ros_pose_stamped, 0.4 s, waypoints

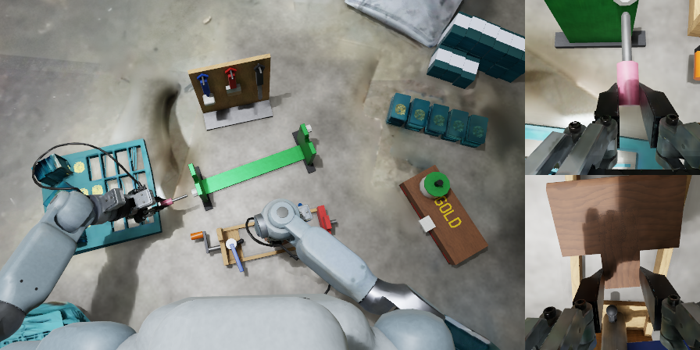R 235 -31 74, -4 10 -99, -95 -31 1, 30. L 331 269 127, 18 -55 -82, -95 -32 0, 17. Camera 126 -12 1329, 23 -1 -97, -3 -100 0
right_pose: {position: {x: 0.2355, y: -0.0309, z: 0.0741}, orientation: {x: -0.807, y: 0.588, z: 0.045, w: 0.029}}
right_gripper: {position: 0.0297}
left_pose: {position: {x: 0.3307, y: 0.2693, z: 0.1265}, orientation: {x: 0.775, y: -0.554, z: 0.246, w: 0.178}}
left_gripper: {position: 0.0166}

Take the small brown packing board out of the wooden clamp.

right_pose: {position: {x: 0.2614, y: -0.0256, z: 0.0769}, orientation: {x: -0.918, y: 0.390, z: 0.062, w: 0.019}}
right_gripper: {position: 0.0000}
left_pose: {position: {x: 0.3307, y: 0.2694, z: 0.1265}, orientation: {x: 0.775, y: -0.554, z: 0.246, w: 0.177}}
left_gripper: {position: 0.0000}
